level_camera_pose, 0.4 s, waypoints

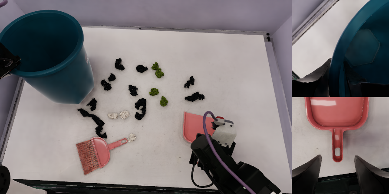R 202 659 30, 11 87 48, 97 0 -23, 59. L -394 491 263, -43 81 39, 67 1 74, 17. Camera 763, 0 94 34, 100 -1 0
R551665257511587548597500477059 L401623316457581539567501574017

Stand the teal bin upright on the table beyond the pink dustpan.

R551665258512587548597500477060 L403613315458577547568493573000
